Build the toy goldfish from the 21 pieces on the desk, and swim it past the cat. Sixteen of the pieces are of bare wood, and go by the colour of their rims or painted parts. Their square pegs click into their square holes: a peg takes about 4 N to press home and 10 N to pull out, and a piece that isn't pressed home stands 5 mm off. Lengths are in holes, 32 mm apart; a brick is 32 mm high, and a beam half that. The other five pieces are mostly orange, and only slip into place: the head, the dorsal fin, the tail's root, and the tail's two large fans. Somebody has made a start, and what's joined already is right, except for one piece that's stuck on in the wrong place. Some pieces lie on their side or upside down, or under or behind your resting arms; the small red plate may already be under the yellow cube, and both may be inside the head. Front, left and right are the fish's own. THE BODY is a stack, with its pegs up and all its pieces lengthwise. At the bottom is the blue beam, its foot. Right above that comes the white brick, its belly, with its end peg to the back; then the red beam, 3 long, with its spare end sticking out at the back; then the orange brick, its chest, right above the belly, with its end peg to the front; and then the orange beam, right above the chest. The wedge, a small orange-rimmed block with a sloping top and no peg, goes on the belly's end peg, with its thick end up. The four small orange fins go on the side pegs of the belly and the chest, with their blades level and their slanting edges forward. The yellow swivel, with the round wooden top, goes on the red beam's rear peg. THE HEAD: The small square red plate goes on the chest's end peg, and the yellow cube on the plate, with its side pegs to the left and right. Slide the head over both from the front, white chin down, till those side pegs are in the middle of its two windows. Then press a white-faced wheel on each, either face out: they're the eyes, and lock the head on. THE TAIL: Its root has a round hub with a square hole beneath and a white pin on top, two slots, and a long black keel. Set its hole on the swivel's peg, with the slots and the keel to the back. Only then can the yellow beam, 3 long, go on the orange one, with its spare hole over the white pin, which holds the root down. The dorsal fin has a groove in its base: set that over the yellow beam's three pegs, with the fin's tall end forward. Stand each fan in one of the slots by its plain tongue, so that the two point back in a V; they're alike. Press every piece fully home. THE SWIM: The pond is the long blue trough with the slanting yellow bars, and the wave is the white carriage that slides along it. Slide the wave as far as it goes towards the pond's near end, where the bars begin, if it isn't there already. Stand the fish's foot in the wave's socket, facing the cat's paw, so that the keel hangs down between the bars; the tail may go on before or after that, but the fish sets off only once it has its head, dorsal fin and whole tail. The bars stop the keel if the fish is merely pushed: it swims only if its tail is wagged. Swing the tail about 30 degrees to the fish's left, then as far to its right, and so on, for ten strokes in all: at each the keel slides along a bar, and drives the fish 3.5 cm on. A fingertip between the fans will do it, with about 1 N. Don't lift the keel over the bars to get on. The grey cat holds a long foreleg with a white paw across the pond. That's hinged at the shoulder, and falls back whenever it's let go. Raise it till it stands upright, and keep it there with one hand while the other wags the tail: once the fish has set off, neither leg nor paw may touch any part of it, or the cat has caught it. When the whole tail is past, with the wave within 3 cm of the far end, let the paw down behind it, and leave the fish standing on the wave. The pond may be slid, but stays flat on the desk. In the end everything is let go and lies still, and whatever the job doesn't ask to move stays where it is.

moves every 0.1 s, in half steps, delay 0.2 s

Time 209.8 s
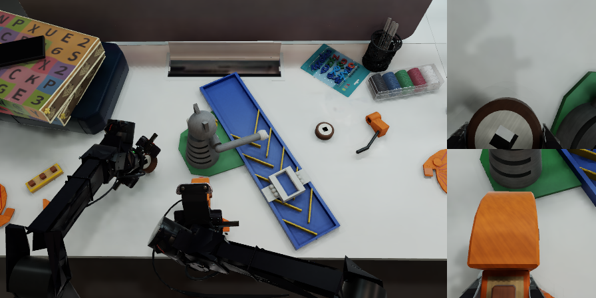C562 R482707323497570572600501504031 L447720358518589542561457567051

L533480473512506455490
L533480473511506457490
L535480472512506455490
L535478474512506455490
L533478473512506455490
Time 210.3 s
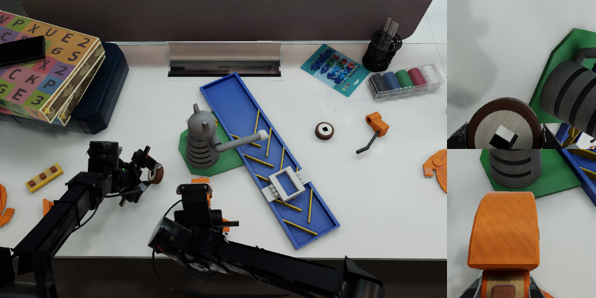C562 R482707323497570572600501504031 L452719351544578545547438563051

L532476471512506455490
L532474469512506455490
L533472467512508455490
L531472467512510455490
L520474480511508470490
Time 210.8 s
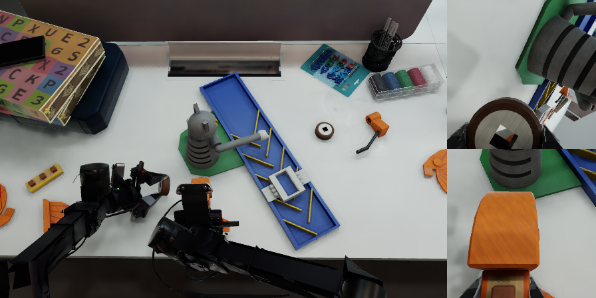C562 R482707323497570572600501504031 L459718341569555548523421557051

L519474483509506474490
L518480479508506473490
L519484477507506475490
L519482488507506481490
L519484494507504487490
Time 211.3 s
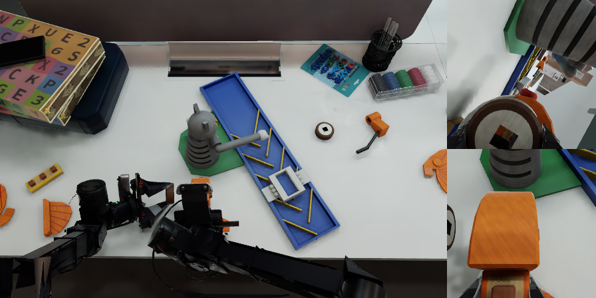C562 R482707323497570572600501504031 L463716336580537548507416553051

L521488495503504491490
L519490494503504492490
L518492496502502494490
L517494495502502494490
L511494500
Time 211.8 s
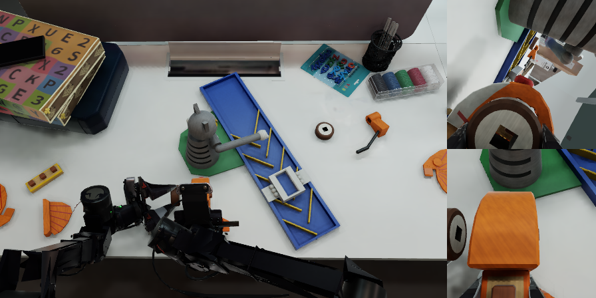C562 R482707323497570572600501504031 L467714334584528547500414551051

L504494501
L502494501
L502494501
L502494501
L502494501
L502496501
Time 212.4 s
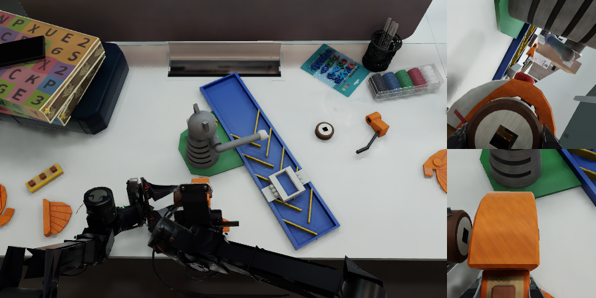C562 R482707323497570572600501504031 L469714333584527547499414552051

L503496499
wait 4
L504498499
L511496500
L513494498502500501490
L512494502
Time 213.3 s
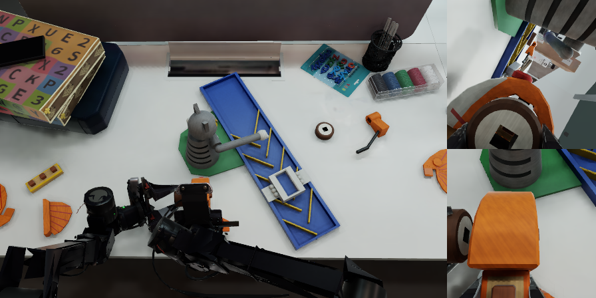C562 R482707323497570572600501504031 L469713333585526546498414551051

L509496503
L509496503501498503490
L505496504
hold
L497502501
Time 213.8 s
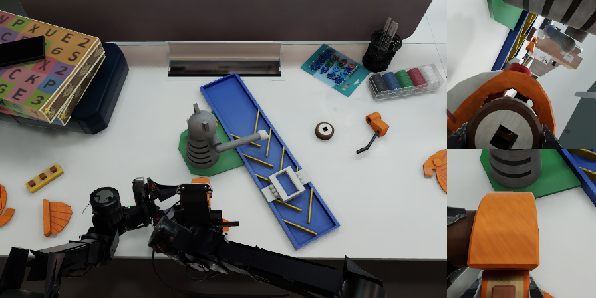C562 R482707323497570572600501504031 L473712333585526545499413550051

hold
hold
hold
hold
hold
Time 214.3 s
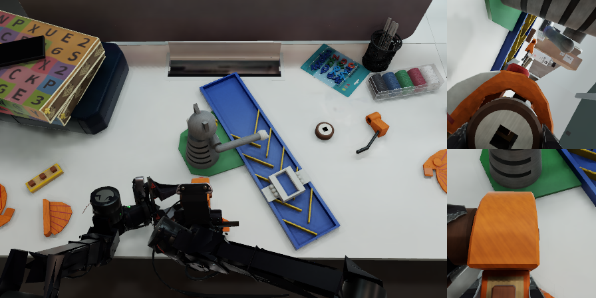C562 R482707323497570572600501504031 L473712333585526546499413550051

L499502502
L499504502499502502490
L502504501
L504504501
L503502503
L502500505
L504502501
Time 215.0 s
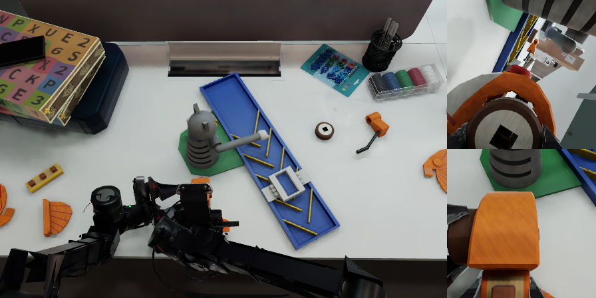C562 R482707323497570572600501504031 L473712333585527546501413550051

L503506499
L501504496
L502498494
L501496498
L501494503
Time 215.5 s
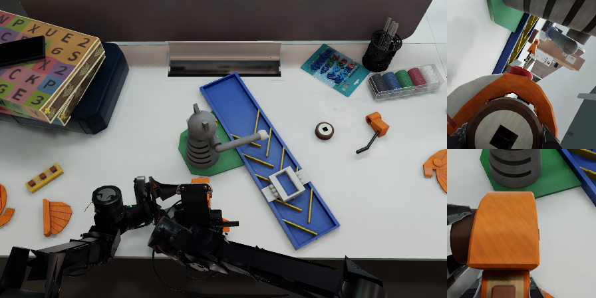C562 R482707323497570572600501504031 L473713333585527546501413550051

L501498503
L502502501
L506502502
L508500501
L506498502
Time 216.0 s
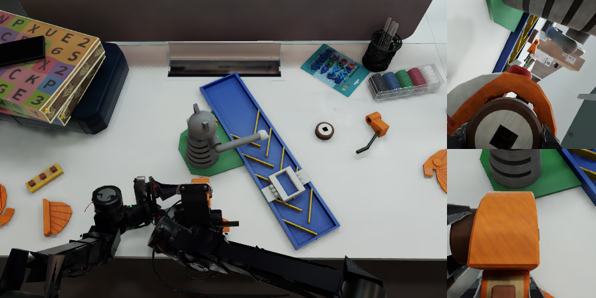C562 R482707323497570572600501504031 L473713333585527546501414550051

hold
hold
hold
R500500500500500500540
R500500500500500500540
R506496506505502498537
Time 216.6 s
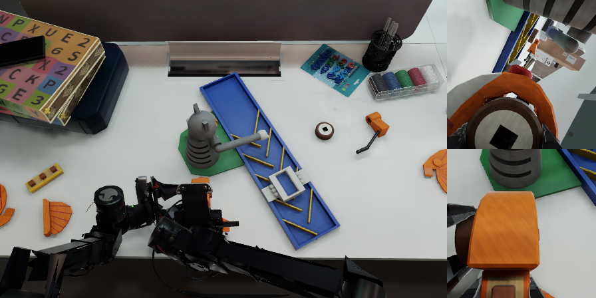C562 R482707323496570571600502504034 L474713333585527546501414550051

R516496510507504492517
R514496509506504494500
R510494508506504496500
R506492508505502498500
R506492508
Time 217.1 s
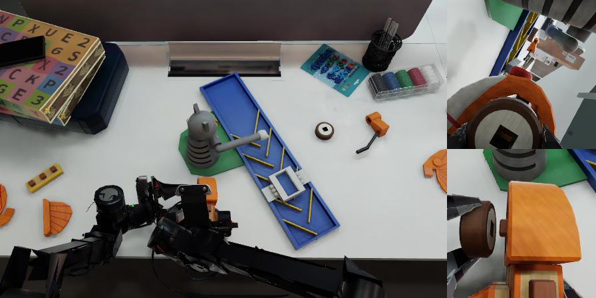C562 R481708322495571570600502505073 L475712333585527545501413550051

R503478491
R502464475
R505444455502498501500
R511430451501496498500
R529438485500486489500
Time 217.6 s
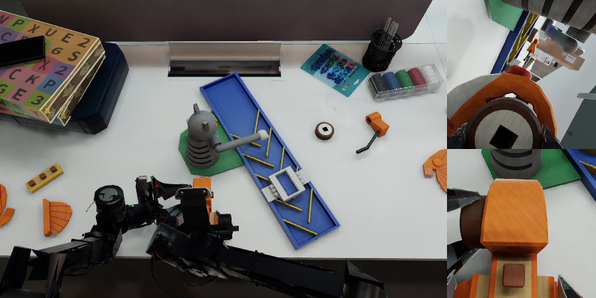C562 R482706318496571571600500505073 L474713333585527546501414550051

R544454520496478482500
R549468541494470476500
R545474540490466473500
R538476535490462473500
R540474536492462474500
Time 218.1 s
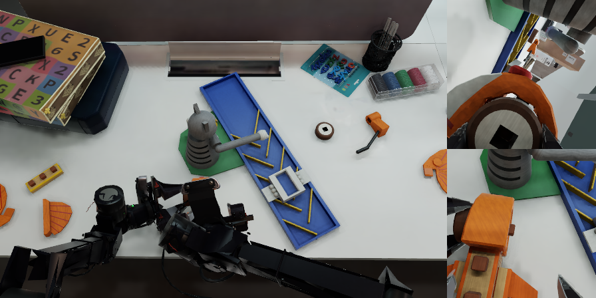C562 R490694319495573568598489519073 L474713333585527546501414550051

R540472538494462476500
R540474538494462476500
R540478536492460476500
R540480536492460476500
R538482535494460476500
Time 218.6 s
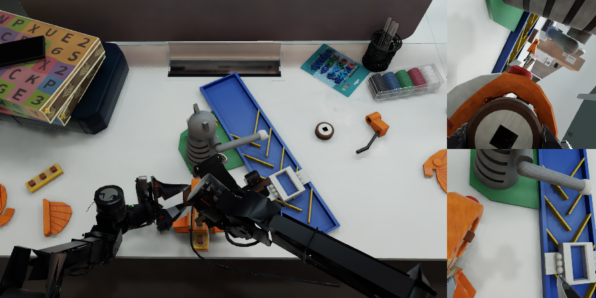C562 R501690328493579561585473545073 L474713333585527546501414550051

R538486535494462476500
R538488535494462476500
R540492536492462476500
R540498538492460476500
R538498535492460476500
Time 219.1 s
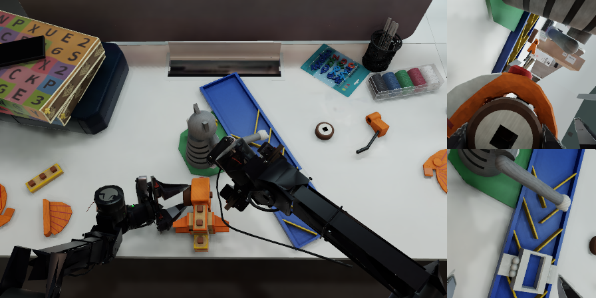C562 R512687338494584554564462567073 L474713333585527546501414550051

R538496537492460476500
R538496537491460478500
R540498536491462478500
R540498536492462476500
R538498535492462476500
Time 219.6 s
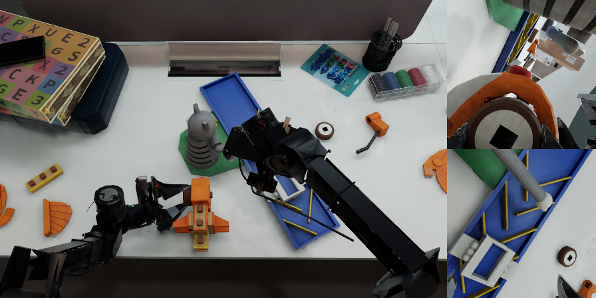C562 R523687347497589546535457583073 L474713333585527546501414550051

R540498536492462476500
R540500536489460477500
R542500536489460477500
R541506534489462477500
R541508534492462476500
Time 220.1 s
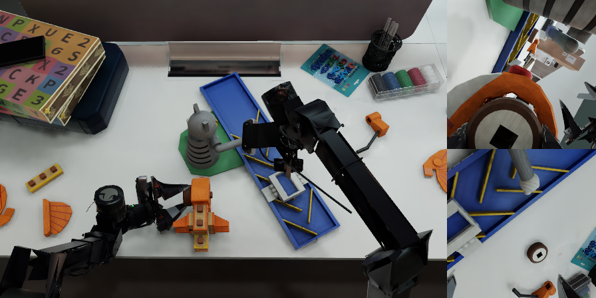C562 R534687357503591540503460591073 L474713333585527545501414550051

R540516536492462476500
R544520537492462476500
R545532540492462476500
R545538540492462476500
R541544540494464476500
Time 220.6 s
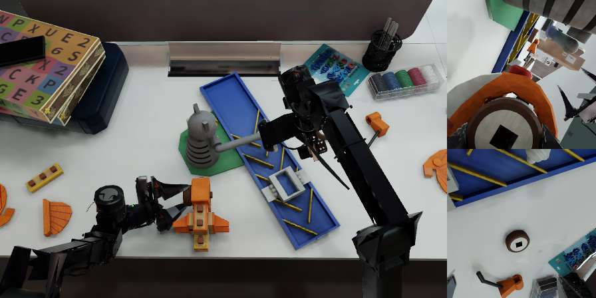C562 R545691366511593535471469591073 L474713333585527545501414550051

R538546541493466478500
R525532530497474486500
R526536528497476486500
R529542532497472484500
R528542529497476486500
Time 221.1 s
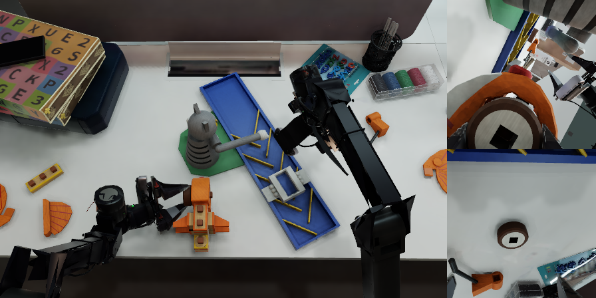C562 R554702374518593532446482582073 L474713333585527545501414550051

R528538529497478486500
R526532528498480487500
R521532524498480489500
R517526519497484490500
R513518517499486491500
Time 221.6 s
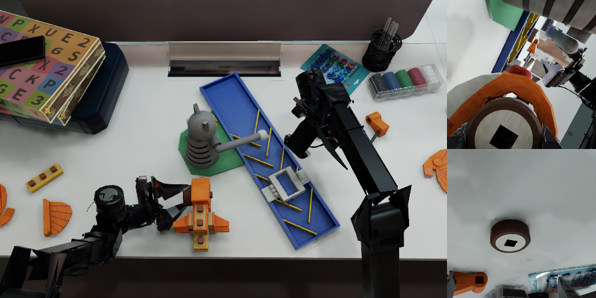C562 R561711379523592532433491574073 L474713333585527545501414550051

R512516515498488493500
R510512514499490496500
R510510512499492496500
R509508512501492496500
R509508512499492496500
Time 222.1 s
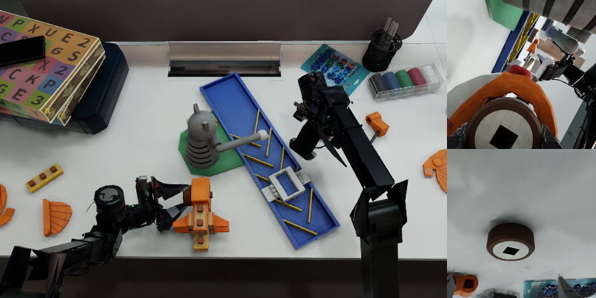C562 R564717383526591532426498567073 L474713333585527545501414550051

R509508510499494496500
R506506506
R502500505
R501500504
hold
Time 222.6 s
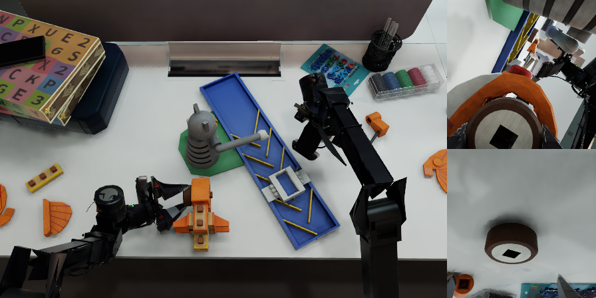C562 R566719384527591532423500564073 L474713333585527545501414550051

R501498503
R501496503
R501496503
R501496503
R499496502
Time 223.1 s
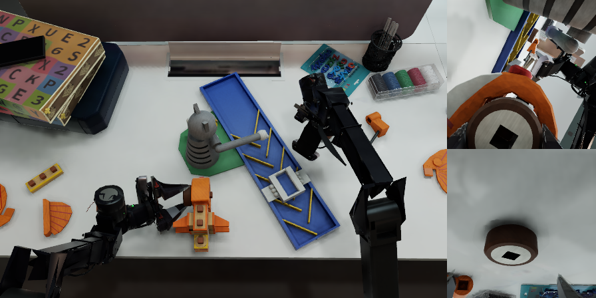C562 R566719384527591532423500564073 L474713333585527545501414550051

R499496502
hold
hold
hold
hold
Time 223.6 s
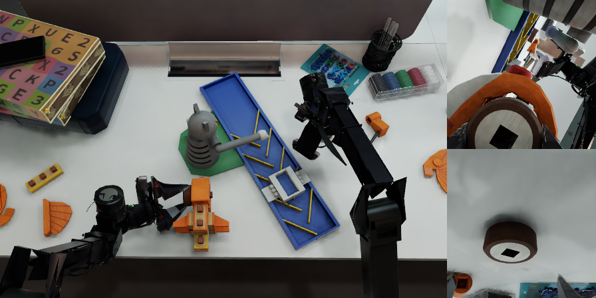C562 R566719385527590533423500564073 L474713333585527545501414550051

R502514505
R507528511500498500500
R507526511
R506528508
R506526508
R503528510
R504524508
R502516505
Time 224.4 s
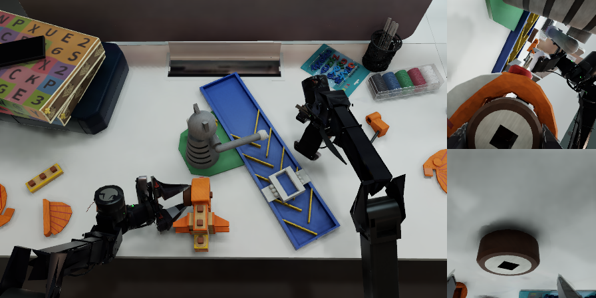C562 R568724387527590533422500563073 L474713333585527545501414550051

R502514505
R502518505
R502522505
R502520505
R501514503
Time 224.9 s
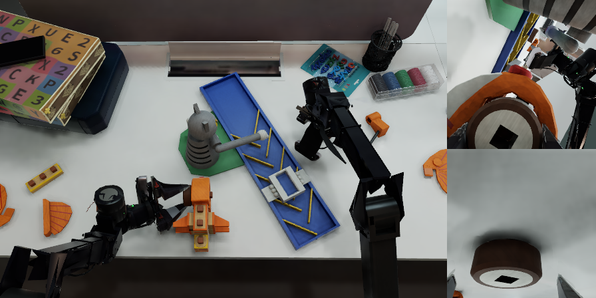C562 R569727388527590533422500563073 L474713333585527545501414550051

R501510503
R499508502
R500506500
R499504502
R499504502
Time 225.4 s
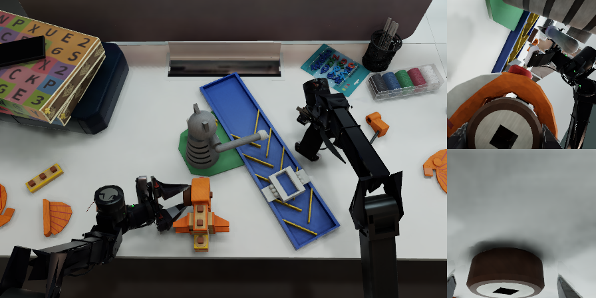C562 R569729388527590533422500563073 L474713333585527545501414550051

hold
hold
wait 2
R500500500500500500460
R500500500500500500460
R500500500500500500460
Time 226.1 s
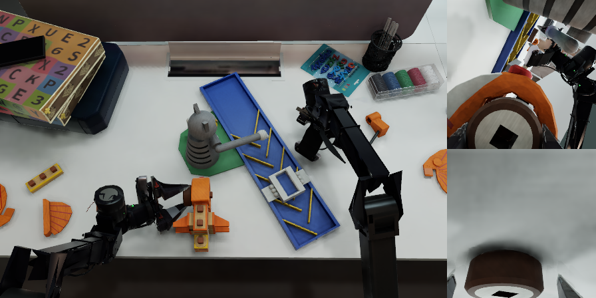C562 R569729389527590533422500563066 L474713333585527545501414550051

R500500500500500500460
R500500500500500500460
R500500500500500500460
R500478500
R501456498
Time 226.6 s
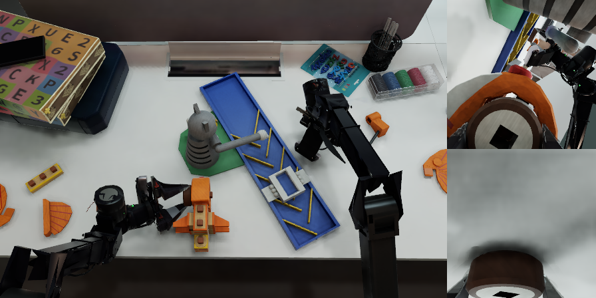C562 R569729389527590533422500563051 L474713333585527545501414550051

R486442485497500508490
R472442471494502517490
R452450457494504530490
R439464451493506538490
R456482463492504527490
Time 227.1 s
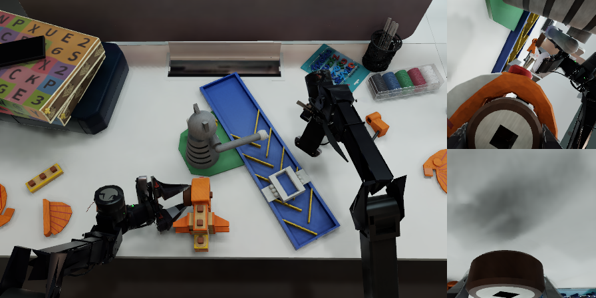C562 R566720386521593532422496563051 L474713333585527545501414550051

R456484463492504529490
R448482456492506533490
R458480468495506526490
R454478469496506528490
R447480458494506536490
